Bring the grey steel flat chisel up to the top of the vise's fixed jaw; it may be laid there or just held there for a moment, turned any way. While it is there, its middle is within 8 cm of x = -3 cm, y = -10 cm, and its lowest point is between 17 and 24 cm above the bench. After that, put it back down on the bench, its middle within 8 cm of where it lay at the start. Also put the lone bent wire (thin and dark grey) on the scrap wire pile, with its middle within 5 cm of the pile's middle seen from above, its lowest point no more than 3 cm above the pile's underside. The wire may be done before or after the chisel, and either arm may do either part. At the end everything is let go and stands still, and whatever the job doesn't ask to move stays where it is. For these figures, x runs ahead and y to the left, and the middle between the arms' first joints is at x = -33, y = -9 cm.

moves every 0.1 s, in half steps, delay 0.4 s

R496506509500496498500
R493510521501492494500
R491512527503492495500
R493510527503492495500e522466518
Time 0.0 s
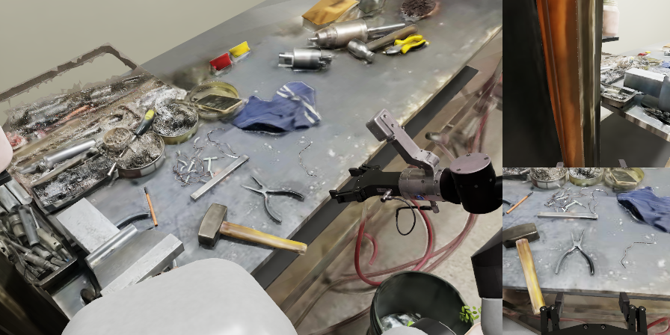C548 R547667390437559551564502577071e602668290 L369670270492528596600499509070e444653169

R494512525501492494500e524460518
R494518523500492490500
R495512513501494496500
R494506515503494497500
R493510521501492494500
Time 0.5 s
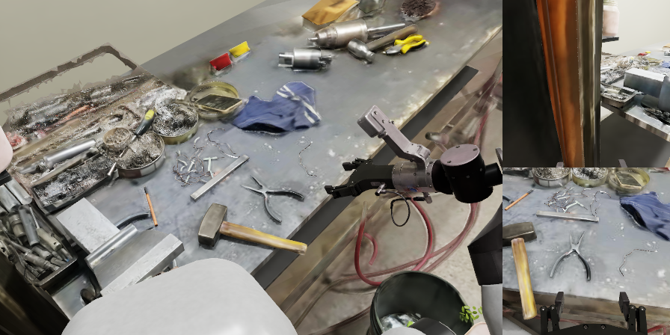C548 R545669396436560548559498581071e604664294 L369670270492528596600499509070e444653169

R491510527501492494500
R493510527503492495500
R491510527503492495500e510470525
R491512527501492494500e510466527
R494516525502490492500
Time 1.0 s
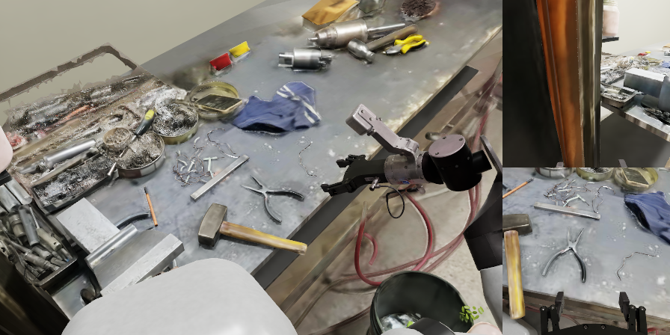C548 R543672400436563545553494585071e607658300 L369670270492528596600499509070e444653169

R496508516501494496500
R494506515501494496500
R492508523503492495500
R491510527504490493500
R491510527504490493500
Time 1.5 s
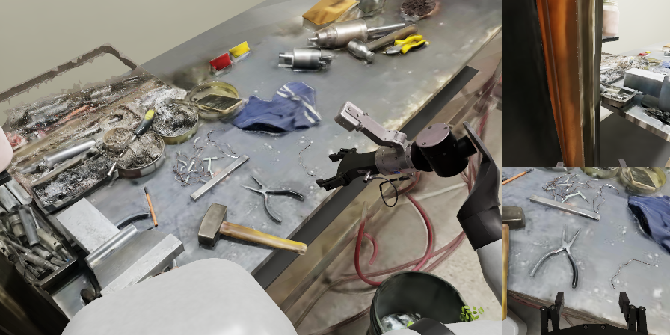C548 R541676407436565541546489588071e608652307 L369670270492528596600499509070e444653169

R491510527504490493500
R493510527501490494500
R498506518501494496500
R497504520504494493500
R492508523504488491500
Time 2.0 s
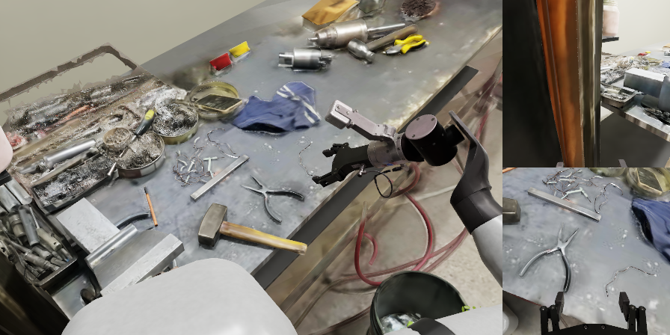C548 R539678412437568538538485591071e608645313 L369670270492528596600499509070e444653169

R493508527505486489500
R497508528505486489500
R494498523505490495500
R487494526508486494500
R489502526508478485500
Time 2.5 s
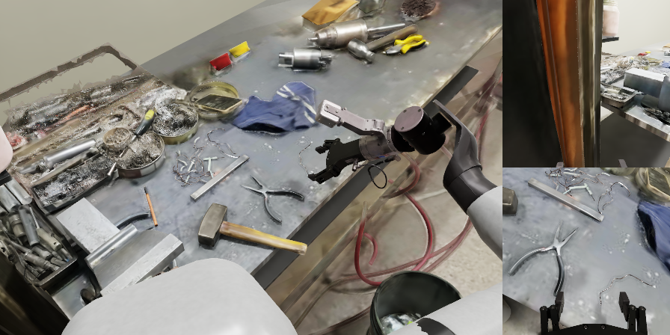C548 R537682417438571533528481594071e607637321 L369670270492528596600499509070e444653169

R484498523506482491500
R486492523508480492460
R493500521508472484460
R486500523509470482460e460496546
R485496525511470482472e463486542
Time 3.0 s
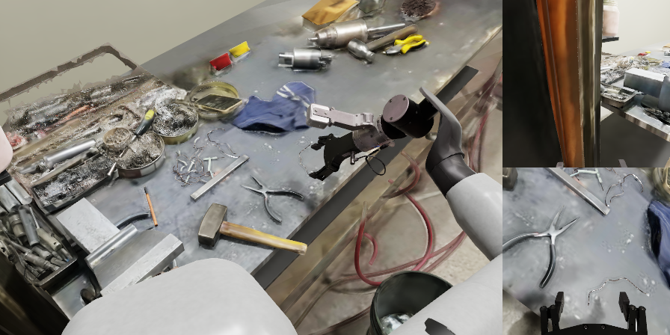C548 R536684422442576527512475596071e601640329 L369670270492528596600499509070e444653169

R492498525511470480484
R490500524509470482494
R488502522509470482500
R492500523509470480500
R494496515507482489500
